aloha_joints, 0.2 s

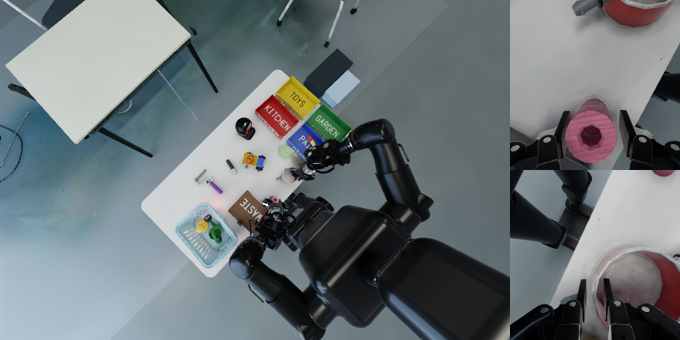R joints 87 -21 -44 94 45 -6 -21, 249 -140 43, -10 26 -96, 89 45 2, 20. L joints -90 3 41 -104 -119 4 -27, 257 39 51, 19 -30 -94, -87 -49 -2, 51. Camera 385 66 1047, 7 -7 -100, -71 -71 0
[-1.576, 0.047, 0.713, -1.818, -2.070, 0.076, -0.468, 0.58, 1.519, -0.371, -0.769, 1.645, 0.793, -0.098, -0.364, 0.23]

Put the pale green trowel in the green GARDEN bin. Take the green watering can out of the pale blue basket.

[-1.577, 0.045, 0.715, -1.821, -2.073, 0.073, -0.468, 0.60, 1.519, -0.371, -0.769, 1.644, 0.793, -0.099, -0.364, 0.23]
